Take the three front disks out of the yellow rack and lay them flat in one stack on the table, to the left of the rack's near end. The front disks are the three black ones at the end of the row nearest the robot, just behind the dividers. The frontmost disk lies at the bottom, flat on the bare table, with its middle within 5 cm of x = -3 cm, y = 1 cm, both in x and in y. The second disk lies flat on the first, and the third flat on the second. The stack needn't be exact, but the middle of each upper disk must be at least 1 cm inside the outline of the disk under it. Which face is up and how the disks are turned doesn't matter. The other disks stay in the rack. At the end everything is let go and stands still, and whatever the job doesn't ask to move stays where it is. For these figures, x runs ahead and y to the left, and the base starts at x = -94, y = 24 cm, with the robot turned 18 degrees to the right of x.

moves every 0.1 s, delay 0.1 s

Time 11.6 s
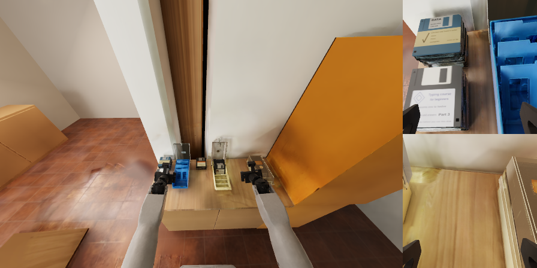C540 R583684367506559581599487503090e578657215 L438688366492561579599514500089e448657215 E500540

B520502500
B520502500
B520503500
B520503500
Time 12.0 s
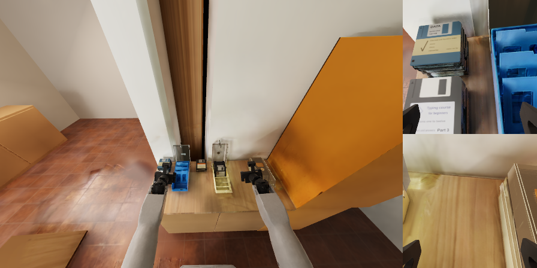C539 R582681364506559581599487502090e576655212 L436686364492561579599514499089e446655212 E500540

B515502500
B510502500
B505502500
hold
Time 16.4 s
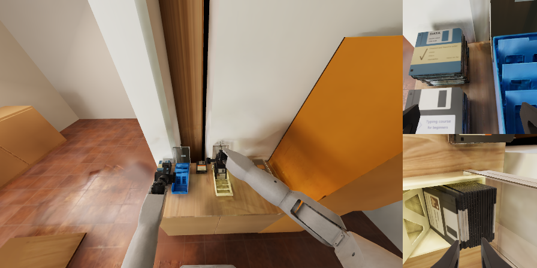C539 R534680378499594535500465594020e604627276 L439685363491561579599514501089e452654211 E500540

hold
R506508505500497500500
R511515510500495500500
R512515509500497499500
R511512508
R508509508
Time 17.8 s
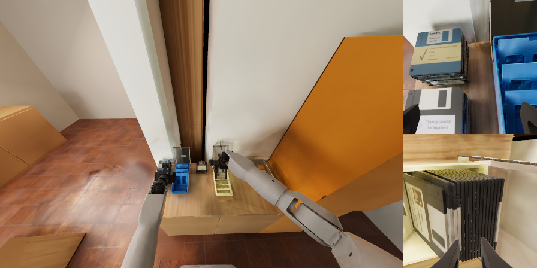C539 R541691383498594534495466594020e602628276 L439685363491561579599514501089e452654211 E500540

R501502498
hold
hold
R501498501
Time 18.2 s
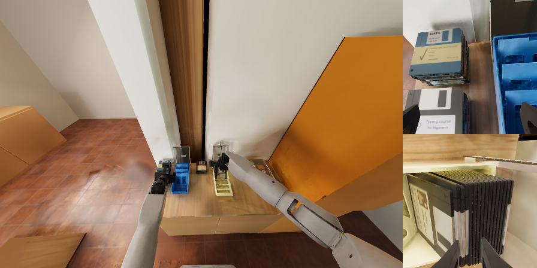C539 R541693382498594534495466594020e602628275 L439685363491561579599514501089e452654211 E500540

R501498501
R501498500
R501498500
hold
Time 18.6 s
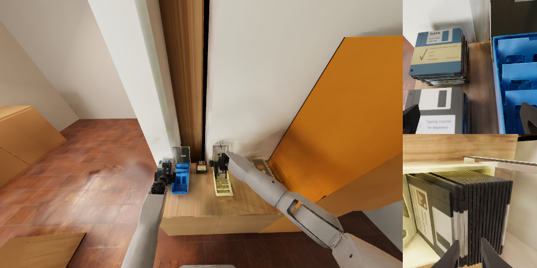C539 R540692383498594534495466594020e602628275 L439685363491561579599514501089e452654211 E500540

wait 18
R500500498
R500502496
R500503495
R501503495
R501502496
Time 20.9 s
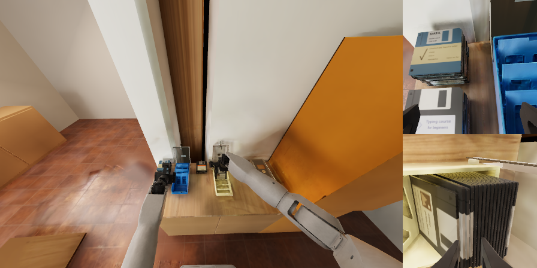C539 R540693381498594534494466594020e603629274 L439685363491561579599514501089e452654211 E500540

R501501497
hold
hold
R500498501
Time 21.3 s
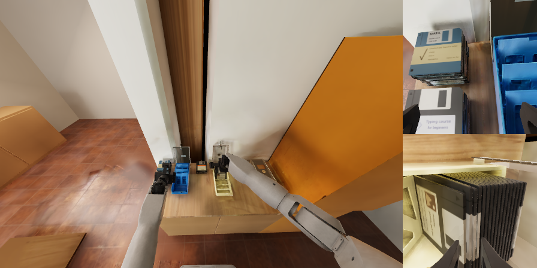C539 R541694380498594534494466594020e603629273 L439685363491561579599514501089e452654211 E500540

R500498501
R500498501
R500498501
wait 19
R500500499
R500501499
R500501499
R500502498
R500504498
R500505498
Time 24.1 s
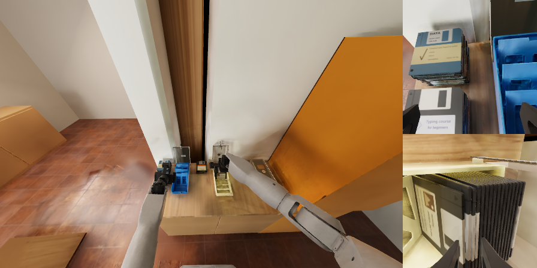C539 R541694381498594535495465594020e603629273 L439685363491561579599514501089e452654211 E500540

R500506498
R499505497
R498505497
R498506496
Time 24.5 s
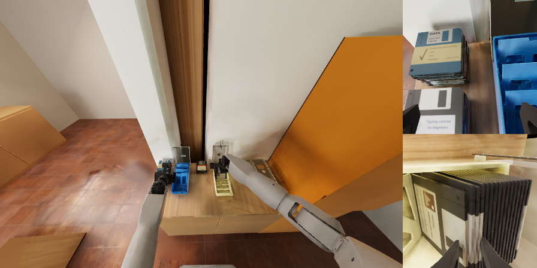C539 R541696381498594535495465593020e603630273 L439685363491561579599514501089e452654211 E500540

R499505497
R499504497
R499504497
R499504497
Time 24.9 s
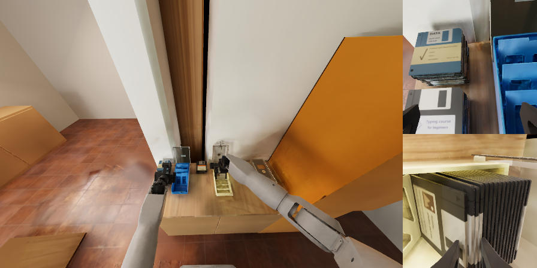C539 R541696381498593535495465593020e603630272 L439685363491561579599514501089e452654211 E500540

R499504497
R500503497
R500503497
R500503497
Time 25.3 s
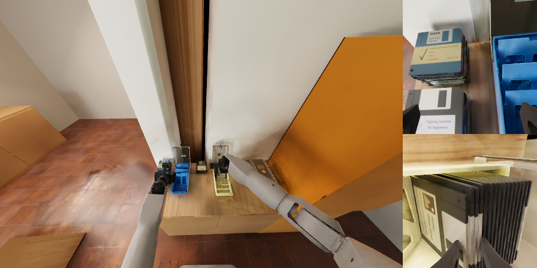C539 R541697381498593535495465593020e602630272 L439685363491561579599514501089e452654211 E500540

R500501497
R500501498
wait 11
R501498500
R503496502
R503494503
R504492504
R503491503
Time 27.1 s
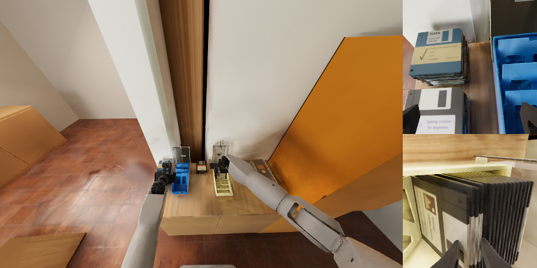C539 R541697380497594535495465593020e602630272 L439685363491561579599514501089e452654211 E500540

R503490503
R503492501
R503493501
R502495501
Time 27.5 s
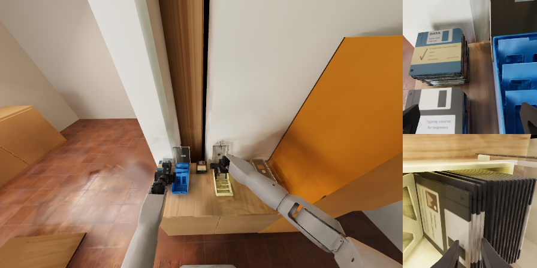C539 R542697380498594534495466594020e603630272 L439685363491561579599514501089e452654211 E500540

R500497501
R499498500
R498499498
R497500497
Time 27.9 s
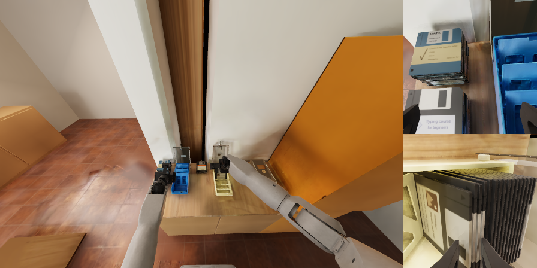C539 R542697380498594535495465593020e603630272 L439685363491561579599514501089e452654211 E500540

R497501496
R498501496
R498500496
R498500497
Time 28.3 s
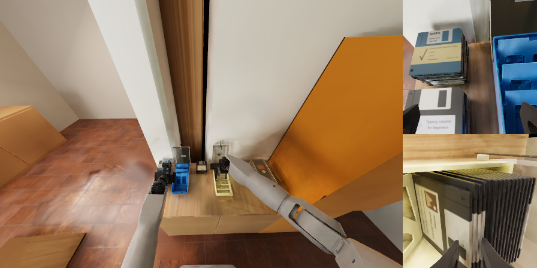C539 R542697380498593536495464593020e603630272 L439685363491561579599514501089e452654211 E500540

R498500497
R498500496
R498500497
R498500497
R498500497
R499500498
R499500497
R500498499
R501496501
R502494502
R503492504
R503491504
R502490504
R502492503
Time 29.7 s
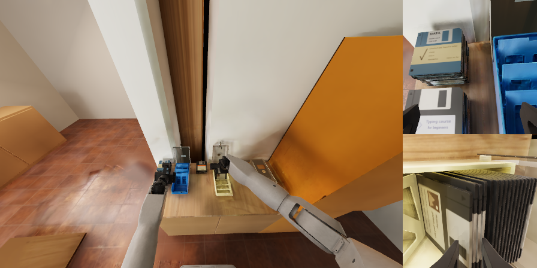C539 R541696379498594534495466594020e603630272 L439685363491561579599514501089e452654211 E500540

R503494503
R503496504
R503497504
R501498503
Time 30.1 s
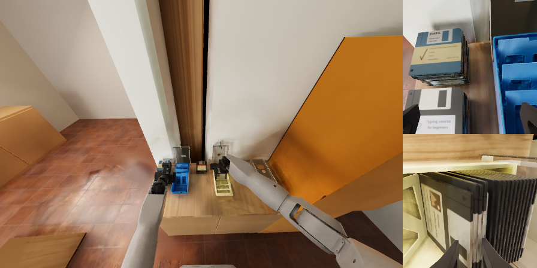C539 R541696379497594534495466594020e604630272 L439685363491561579599514501089e452654211 E500540

R500500501
R500501500
R500502498
R500501498
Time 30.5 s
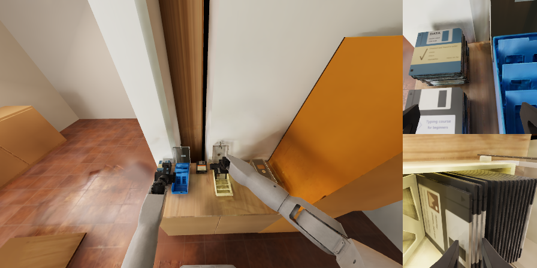C539 R541696379497593535495464593020e604630271 L439685363491561579599514501089e452654211 E500540

R500501498
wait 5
R500498500
R500497501
R500494502
R500491503
